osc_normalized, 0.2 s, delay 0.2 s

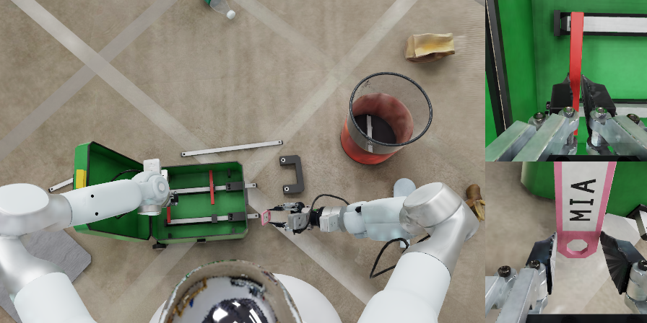R 348 -124 45, 22 80 -56, 94 -3 34, 37. L 418 192 62, 9 -1 -100, -2 -100 1, 9. Camera 99 -10 1425, 30 -3 -95, -10 -99 0

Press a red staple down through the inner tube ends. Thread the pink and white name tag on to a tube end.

[0.000, 0.000, 0.000, 0.000, 0.000, 0.000, 1.00, 0.000, 0.001, -0.033, 0.000, 0.000, 0.000, 1.00]
